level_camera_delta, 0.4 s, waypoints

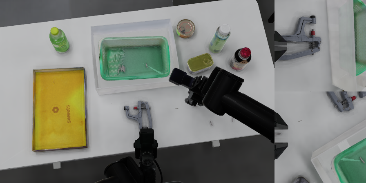R 202 1285 343, -19 98 10, 41 -2 91, 26. L 30 1342 220, -2 64 77, 100 1 2, 3. Camera 1368, 0 96 27, 100 0 0

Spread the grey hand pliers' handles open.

R516518490496491494501 L502502500501502499499
